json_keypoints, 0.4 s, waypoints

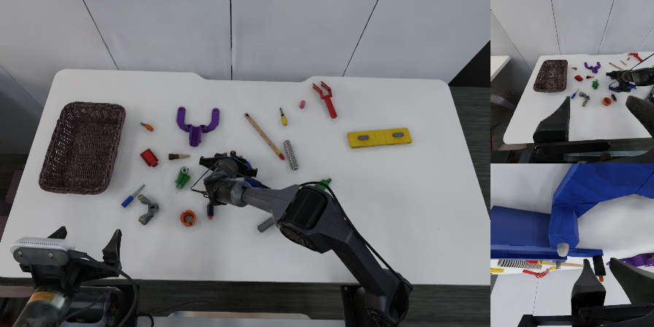R 399 27 31, 69 -15 -71, 23 97 2, 39. L 117 297 285, 86 -5 -51, -6 -100 0, 99. Camera -9 15 903, 41 -3 -91, -1 -100 3
{"right": {"points": [316.0, 44.6, 115.7, 392.0, -2.2, 30.2, 405.7, 55.4, 31.3]}, "left": {"points": [14.3, 302.3, 346.9, 113.8, 237.4, 285.0, 120.5, 356.2, 285.5]}}

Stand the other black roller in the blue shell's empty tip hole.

{"right": {"points": [296.5, 17.6, 164.0, 353.9, -27.9, 64.3, 380.7, 24.9, 73.7]}, "left": {"points": [14.4, 302.3, 347.0, 113.8, 237.4, 285.1, 120.5, 356.2, 285.6]}}
